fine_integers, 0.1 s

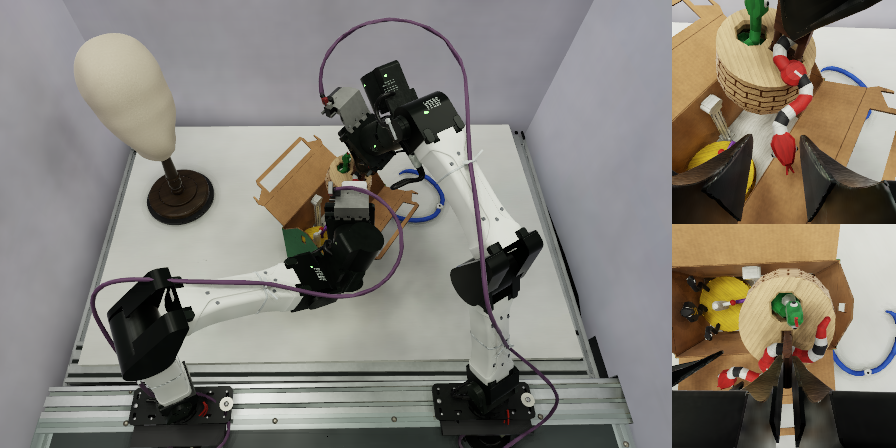R 399 -58 285, 41 44 -80, 78 -62 6, 7. L 325 -43 225, 98 -9 -17, -8 -99 8, 39. Camera -154 3 952, 53 -1 -85, -1 -100 1
39928,-5794,28491,-24898,-12391,-8790,696,32513,-4285,22461,23229,-100,19388,3946

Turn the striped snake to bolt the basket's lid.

39919,-5876,28764,-24857,-12379,-8917,0,32630,-4835,22437,22881,-355,19250,4018
